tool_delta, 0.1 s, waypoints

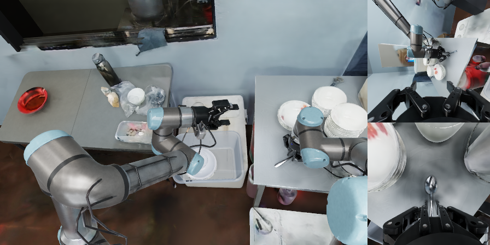R 309 1055 474, 0 100 0, 45 0 -89, 25. L 64 803 544, 91 36 20, -35 93 -8, 88. Camera 1072, -13 83 55, 99 16 0

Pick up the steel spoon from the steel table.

R500500502500500501475 L500500499
